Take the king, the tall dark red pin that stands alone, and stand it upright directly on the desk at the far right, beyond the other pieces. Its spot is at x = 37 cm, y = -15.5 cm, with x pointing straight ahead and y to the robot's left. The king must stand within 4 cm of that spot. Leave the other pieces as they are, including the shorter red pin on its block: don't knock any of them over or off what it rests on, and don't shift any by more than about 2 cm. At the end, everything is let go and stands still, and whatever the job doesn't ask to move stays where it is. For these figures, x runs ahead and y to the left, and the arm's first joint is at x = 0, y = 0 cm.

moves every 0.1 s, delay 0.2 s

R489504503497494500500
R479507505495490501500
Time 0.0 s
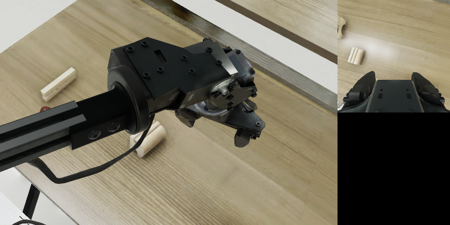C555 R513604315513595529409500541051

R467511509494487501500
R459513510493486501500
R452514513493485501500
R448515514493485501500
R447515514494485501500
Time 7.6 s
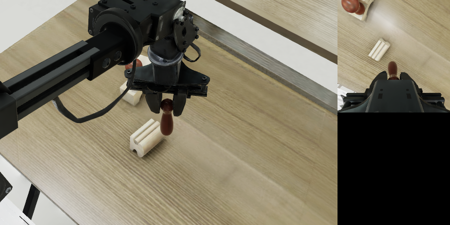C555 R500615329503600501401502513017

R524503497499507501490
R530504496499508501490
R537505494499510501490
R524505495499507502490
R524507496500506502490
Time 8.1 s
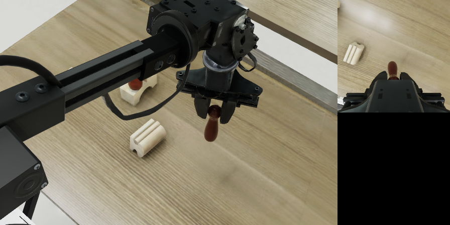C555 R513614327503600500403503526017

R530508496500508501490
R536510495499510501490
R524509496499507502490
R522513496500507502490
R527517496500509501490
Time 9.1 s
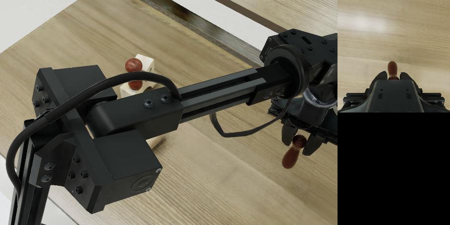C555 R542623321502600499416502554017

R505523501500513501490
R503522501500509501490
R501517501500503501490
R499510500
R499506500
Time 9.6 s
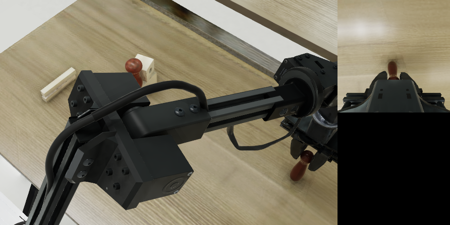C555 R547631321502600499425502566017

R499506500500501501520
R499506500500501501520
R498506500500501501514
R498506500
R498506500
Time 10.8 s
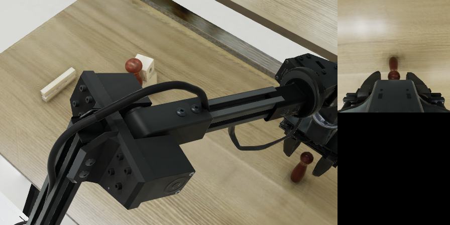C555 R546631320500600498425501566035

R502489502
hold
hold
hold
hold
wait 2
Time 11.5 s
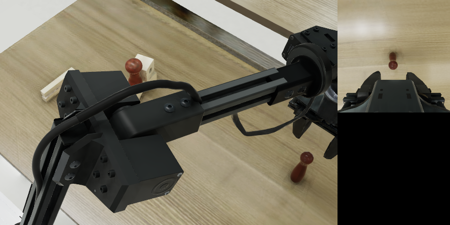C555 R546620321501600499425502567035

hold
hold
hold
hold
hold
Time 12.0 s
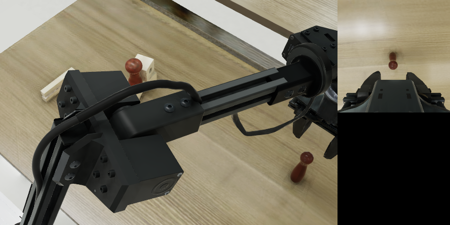C555 R546620321501600499426502567035

hold
hold
hold
hold
hold
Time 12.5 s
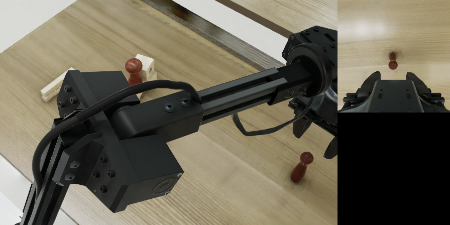C555 R546620321501600499426502567035

done
